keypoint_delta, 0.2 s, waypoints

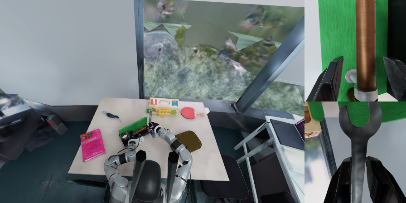R 17 808 537, -54 37 76, -84 -20 -50, 18. L -125 915 499, -11 37 92, 20 92 -34, 52. Camera 1034, 3 72 69, 100 -4 0

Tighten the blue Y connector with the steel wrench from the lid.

R500512499487498491517506509 L500500500491461514509539486
